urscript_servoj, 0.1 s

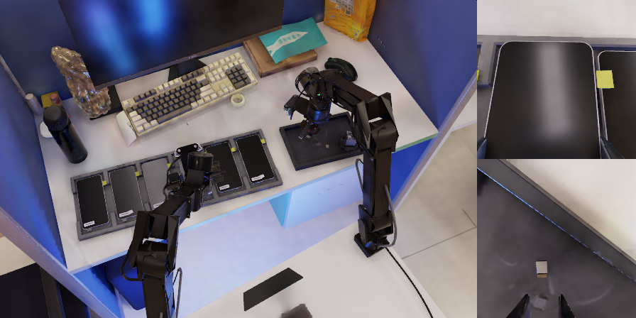R joints -9 112 82 -57 1 -32, 368 -356 40, 1 -1 -100, 41 -91 2, 21. L joints -37 112 67 0 -19 -19, 413 30 44, 68 -19 -71, -22 -97 5, 76. Camera -226 225 1209, 45 -24 -86, -48 -88 -1
servoj([-0.1575, 1.9526, 1.4377, -0.9966, 0.0134, -0.5524]) # right
rq_move(195) # right
servoj([-0.6378, 1.9485, 1.1660, -0.0047, -0.3306, -0.3342]) # left
rq_move(35) # left

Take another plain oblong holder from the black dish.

servoj([-0.1553, 1.9458, 1.4393, -0.9971, 0.0041, -0.5521]) # right
rq_move(193) # right
servoj([-0.6395, 1.9582, 1.1631, 0.0219, -0.3942, -0.3235]) # left
rq_move(76) # left
